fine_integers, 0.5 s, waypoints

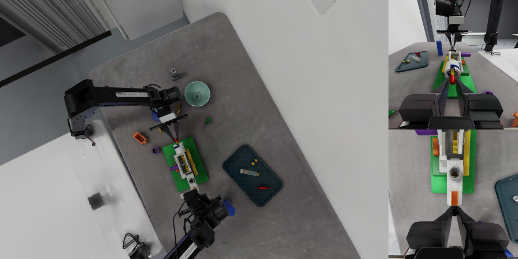R 336 -193 99, 3 26 -96, 99 -11 0, 8. L 366 67 96, -11 -96 -24, -99 11 -1, 12. Camera 413 -17 936, 5 10 -99, 88 -47 0
33600,-19272,9854,-22004,-19630,-3009,783,36557,6660,9558,12919,-14523,10142,1197

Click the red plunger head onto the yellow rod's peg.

33673,-19123,9938,-21943,-19612,-3128,0,36535,6569,9567,12890,-14537,10156,2450
